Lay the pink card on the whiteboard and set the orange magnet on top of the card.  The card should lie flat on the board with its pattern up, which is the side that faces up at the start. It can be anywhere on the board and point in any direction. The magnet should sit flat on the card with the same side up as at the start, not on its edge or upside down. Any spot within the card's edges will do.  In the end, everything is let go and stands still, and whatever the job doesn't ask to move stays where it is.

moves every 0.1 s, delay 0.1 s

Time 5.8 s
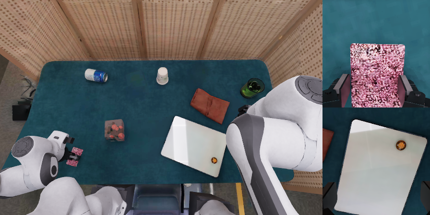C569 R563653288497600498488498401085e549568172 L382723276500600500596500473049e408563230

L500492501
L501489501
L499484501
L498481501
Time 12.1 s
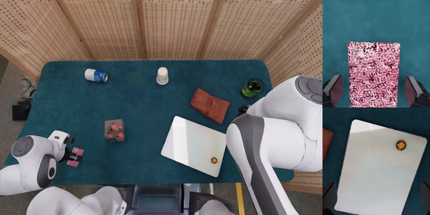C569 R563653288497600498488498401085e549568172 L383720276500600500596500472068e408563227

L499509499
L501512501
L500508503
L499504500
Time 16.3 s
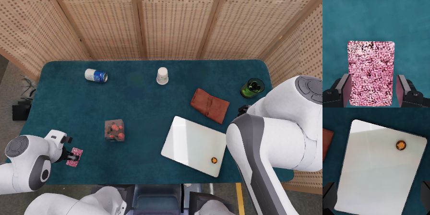C569 R563653288497600498488498401085e549568172 L383717276501600500596499473056e405564213

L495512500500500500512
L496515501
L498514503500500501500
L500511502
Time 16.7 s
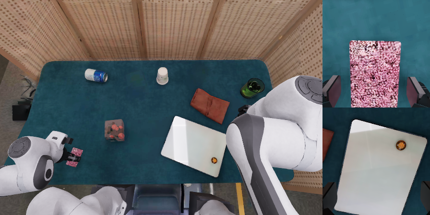C569 R563653288497600498488498401085e549568172 L382722276500600500596500473068e405563224

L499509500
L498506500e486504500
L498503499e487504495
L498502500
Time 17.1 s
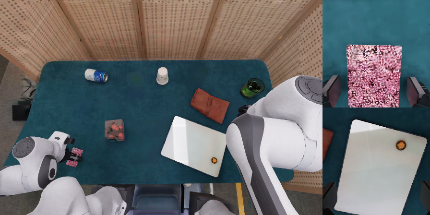C569 R563653288497600498488498401085e549568172 L382724276499600501596501473068e405564231

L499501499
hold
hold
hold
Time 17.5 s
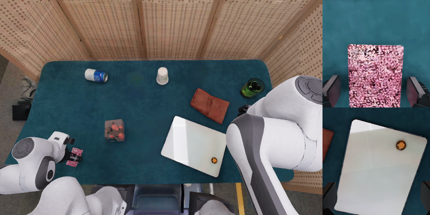C569 R563653288497600498488498401085e549568172 L382724276500600500596500473068e403564229

hold
hold
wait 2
L501500500500500500493
L502501500500500500493
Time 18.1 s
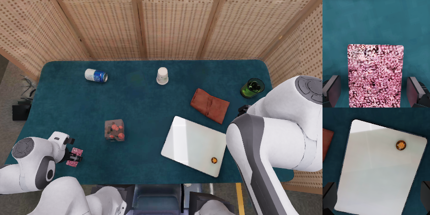C569 R563653288497600498488498401085e549568172 L382724276500600500596500473066e403564229

L501501500500500500492
hold
hold
L501497499
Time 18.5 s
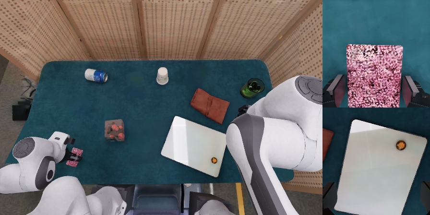C569 R563653288497600498488498401085e549568172 L382724276500600500596500473059e403564230

L502494498
L501495496
L501498496
hold
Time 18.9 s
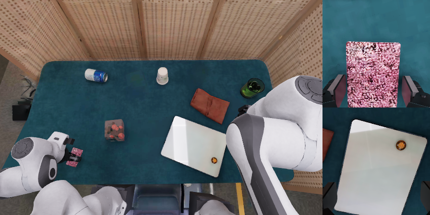C569 R563653288497600498488498401085e549568172 L382723275500600500596500473058e407563229

hold
hold
hold
hold
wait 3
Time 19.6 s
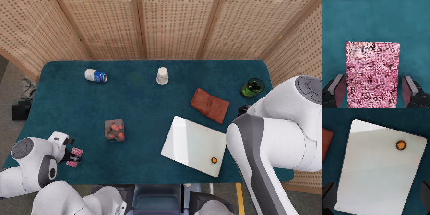C569 R563653288497600498488498401085e549568172 L383723275500600500596500473058e407563229

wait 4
L500500500500500500494
L500500500500500500494
hold
hold
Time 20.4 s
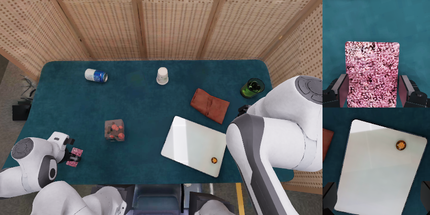C569 R563653288497600498488498401085e549568172 L383723275500600500596500473052e407563229

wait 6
L500500500500500500495
L500500500500500500495
hold
hold
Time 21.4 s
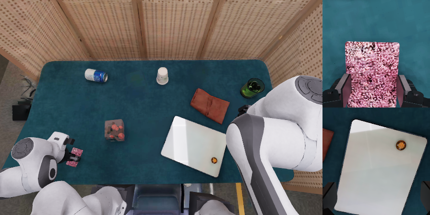C569 R563653288497600498488498401085e549568172 L383723275500600500596500473047e407563229

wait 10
L500500500500500500510
L500500500500500500510
L500500501500500500513
L499500501500500500506
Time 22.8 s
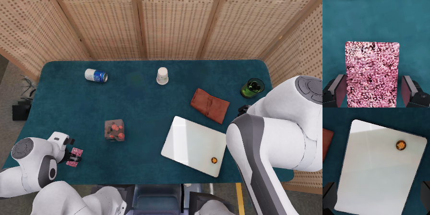C569 R563653288497600498488498401085e549568172 L383723275500600500596500473058e407563229

L499501502
L498503502
L499503502
L499502501e490503497
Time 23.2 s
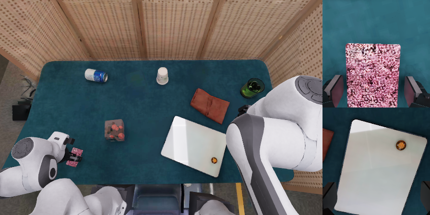C569 R563653288497600498488498401085e549568172 L383724276500600500596500473063e405564230

Le491502494
L499501499
hold
hold
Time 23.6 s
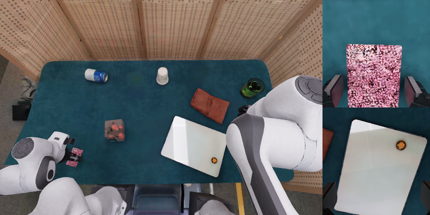C569 R563653288497600498488498401085e549568172 L382724276500600501596500473063e404564229

hold
hold
hold
hold
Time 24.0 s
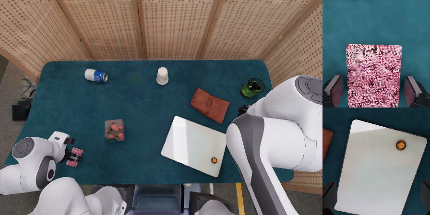C569 R563653288497600498488498401085e549568172 L382724276500600500596500473063e403564229

hold
L500501500
L500502500
hold
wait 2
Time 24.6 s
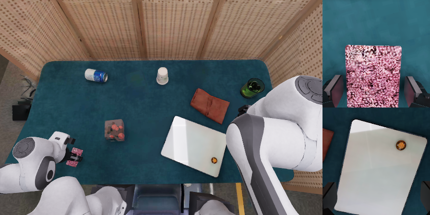C569 R563653288497600498488498401085e549568172 L382724276500600500596500473063e402565229

hold
hold
L499501500
hold
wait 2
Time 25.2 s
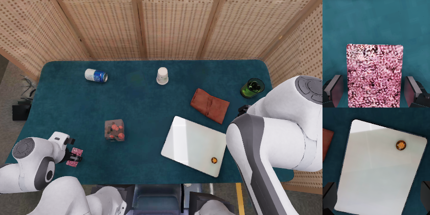C569 R563653288497600498488498401085e549568172 L382724276500600500596500473063e402565229

hold
hold
hold
L501501500
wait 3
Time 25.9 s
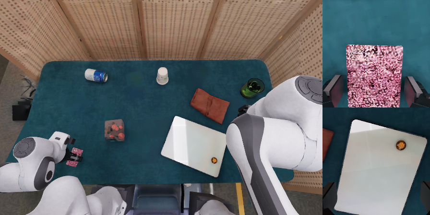C569 R563653288497600498488498401085e549568172 L382725276500600500596500473063e402565229

hold
L501500500
L501499500
L501498500
hold
L499499499
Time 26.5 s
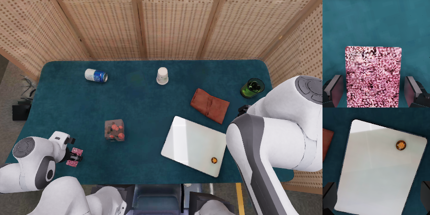C569 R563653288497600498488498401085e549568172 L383724276500600500596500473063e402565229

hold
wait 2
L499499499
hold
hold
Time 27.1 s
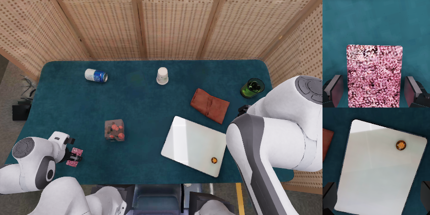C569 R563653288497600498488498401085e549568172 L382724275500600500596500473063e403564229

hold
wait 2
L500499500500500500493
L500499500500500500493
L500500499500500500495
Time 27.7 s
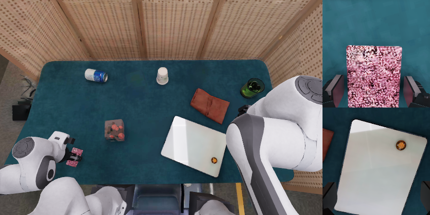C569 R563653288497600498488498401085e549568172 L382724276500600500596500473056e404564229

hold
hold
hold
hold
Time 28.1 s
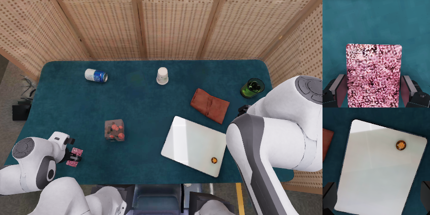C569 R563653288497600498488498401085e549568172 L382724276500600500596500473056e404564229

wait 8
L500501500
hold
hold
hold
hold
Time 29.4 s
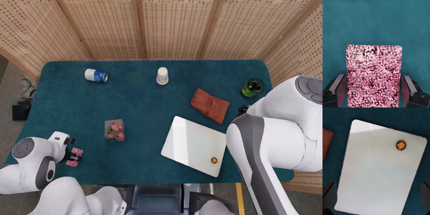C569 R563653288497600498488498401085e549568172 L382724276500600500596500473056e403564229

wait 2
L500500500499500500492
L499500500500500500492
L500500499500500500494
L500500500
hold
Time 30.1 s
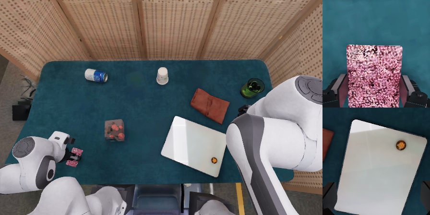C569 R563653288497600498488498401085e549568172 L382724276500600500596500473053e404564230

hold
hold
hold
L500499500500500500490
L500498500
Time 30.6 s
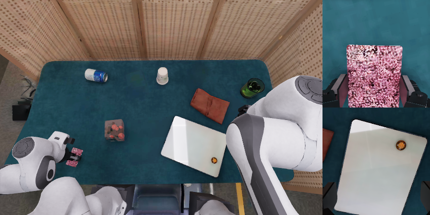C569 R563653288497600498488498401085e549568172 L382724276500600500596500473053e404564229

L500496500
L499495499
L500493499
L500492500
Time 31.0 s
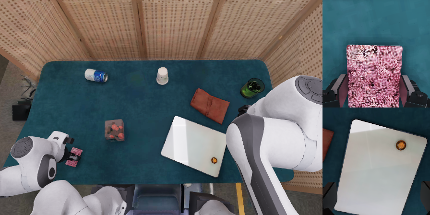C569 R563653288497600498488498401085e549568172 L382722275500600500596500473053e406563226

L500490501
L499489501
L499493500e495503474
L500497500e497502489
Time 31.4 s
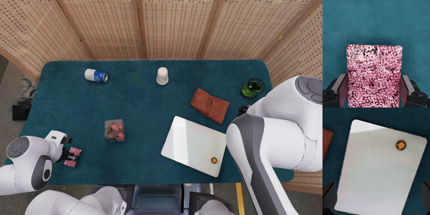C569 R563653288497600498488498401085e549568172 L382718276500600501596500473053e405564217

hold
hold
hold
hold
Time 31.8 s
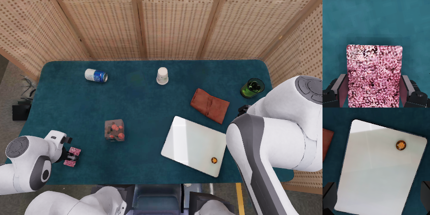C569 R563653288497600498488498401085e549568172 L382718276500600500596500473053e404565211

L500488500
L500476500
L505456504
L512448506
L533457518
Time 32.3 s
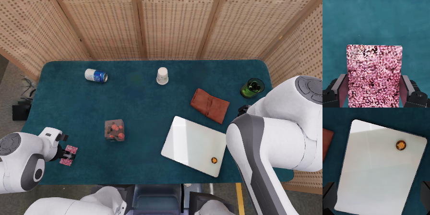C569 R563653288497600498488498401085e549568172 L384703278500600501596501473053e406570190

L545470528
L554489535
L553495537
L550500535
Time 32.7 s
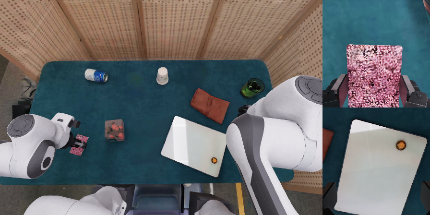C569 R563653288497600498488498401085e549568172 L405695290500600500596500473053e404573188

L551500536
L554499532
L556499527
L559500516
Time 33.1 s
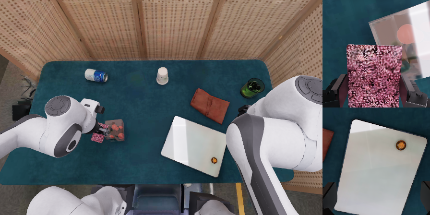C569 R563653288497600498488498401085e549568172 L428695303499600500596501473053e403566208

L560500509
L561500497
L562499490
L560499482
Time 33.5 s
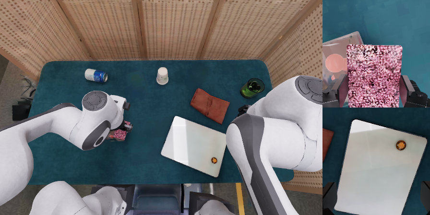C569 R563653288497600498488498401085e549568172 L454695302499600500596501473053e409562220

L558500479
L558501480
L560500483e530495514
L562500494e541495518
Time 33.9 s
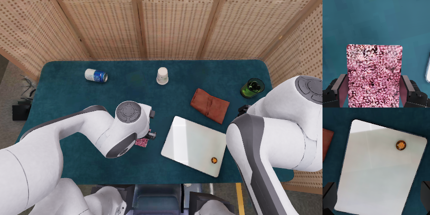C569 R563653288497600498488498401085e549568172 L479695293500600500596500473053e417561225

L563500501
L562500508
L562500509
L560507510
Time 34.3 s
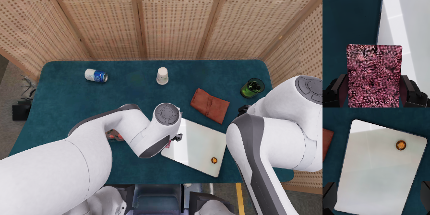C569 R563653288497600498488498401085e549568172 L505695294500600501596500473053e436561233

L558514510
L544528509
L532537507
L514540505
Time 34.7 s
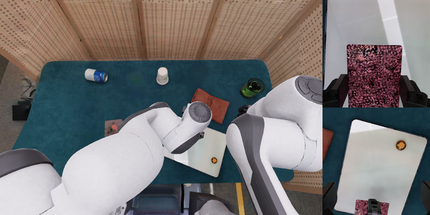C569 R563653288497600498488498401085e549568172 L525706297499600500596501473053e457567240

L508536503
L503527503
L501523503
L501516503
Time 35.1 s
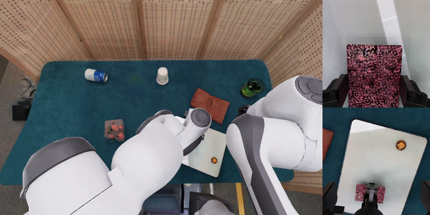C569 R563653288497600498488498401085e549568172 L526720297499600500596501473053e468572244

L501511502
L501504502
hold
L500499502
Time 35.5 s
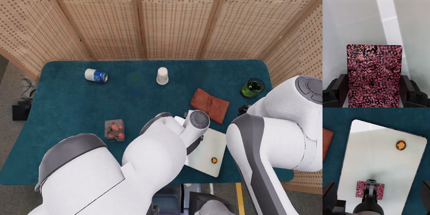C569 R563653288497600498488498401085e549568172 L526723297499600500596501473053e470574246

hold
hold
hold
hold
hold
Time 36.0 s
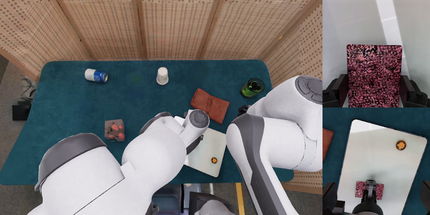C569 R563653288497600498488498401085e549568172 L527723298500600500596500473053e470574246

hold
L500500500500500500516
L500500500500500500516
L500500500500500500516
L500500500500500500508
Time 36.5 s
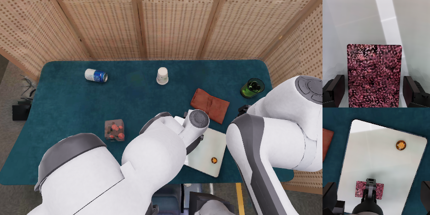C569 R563653288497600498488498401085e549568172 L527723298500600500596500473064e470574246

L500491500
L500482500
R499508495500502500500 L495464499
R498516490500504500500 L491454499
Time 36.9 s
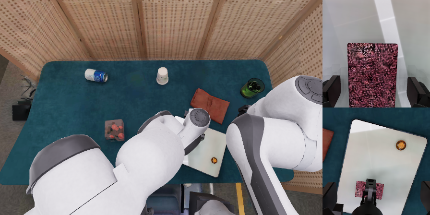C569 R563654288497600498487497401085e549568171 L527715298500600500596500473068e464571243

R497527485499516499500 L479449499
R497530483499527497500 L469451500
R497531484498530497493 L456459500500500501505
R497530484498530497493 L451464499500500501505
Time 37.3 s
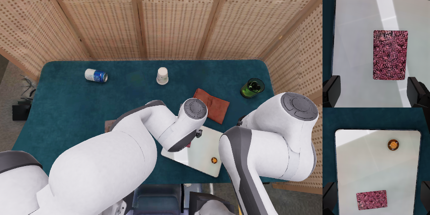C569 R562666281499600496454496411083e545570169 L516695298500600500596500473069e444563236

R497529486498531498489 L446471499500500501508
R497530487499531497494 L444474499
R497531487499530497489 L443476499500500500507
R498532487498530497494 L443477499
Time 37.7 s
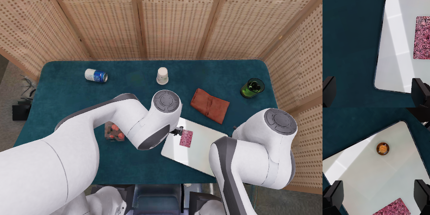C569 R561679274500600493419496442070e539570171 L493683298500600499596500473078e420561225

R498532490498530497489 L444477499501500500506
R498532492498530497494 L444477500e461513458
R498533494498530498488 L446477499e468516457
R498534494498530498494 L446478499
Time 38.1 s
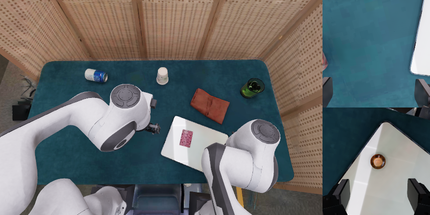C569 R560692270499599490401498485058e532569178 L469673298501600500596499473084e402566210

R499536497498523498495 L456482499
R499539498499516498500e443507552 L463485499
R499533500500508499500e469503544 L475491500
R498528501e496495539 L482493500
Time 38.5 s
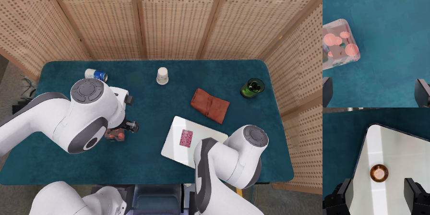C569 R560706268499599487400500509053e522568193 L454666298501600500596499473084e395572198

R499514503 L491497500
R499503503 L496499500
hold
hold
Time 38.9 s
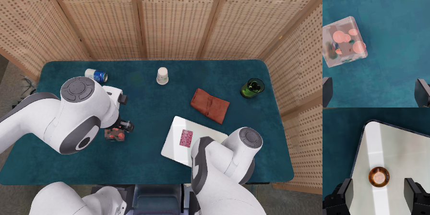C569 R560709269499599488400500510053e521567200 L452665298501600500596499473084e393573196

hold
hold
R499506500
R499513500
R500520500
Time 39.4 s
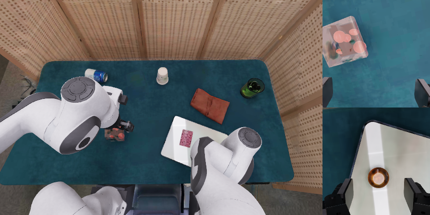C569 R559710269499599488400500509053e522566202 L452665298500600500596500473084e393573196

R500522501
R500519501
R500516502
R500511502
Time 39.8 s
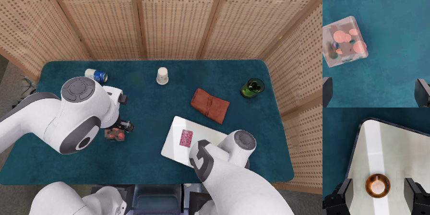C569 R559719268499599488400500510053e533563216 L452665298500600500596500473084e393573196

R500508502
R499504501
hold
Re496501500
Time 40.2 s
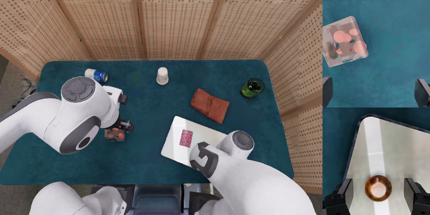C569 R559721269499599487400500510053e538562221 L452665298500600500596500473084e393573196

Re496501500
hold
hold
hold
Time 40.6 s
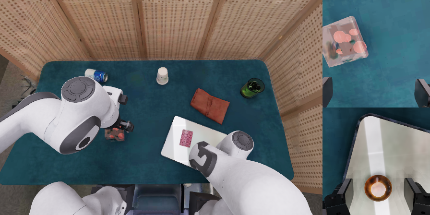C569 R559721269499599488400500510053e537562221 L452665298500600500596500473084e393573196

hold
hold
R500500500500500500488
R500501500500500500488
